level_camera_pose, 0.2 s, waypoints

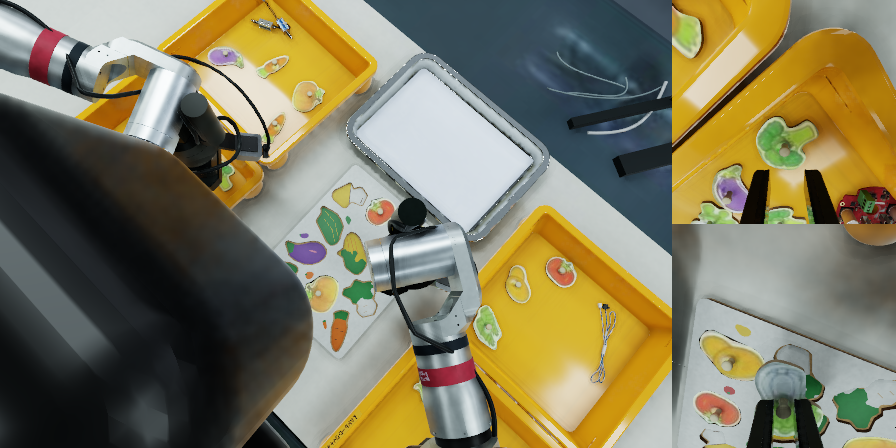R 109 797 112, 3 99 12, -39 12 -91, 10. L -229 798 286, 0 100 0, 9 0 -100, 21. Camera 855, 0 98 22, 100 0 0
R527699278503599512461512409010 L443699322500600500509500400021

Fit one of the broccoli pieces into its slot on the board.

R527700278503599512461512409000 L442703322499600500511500401023
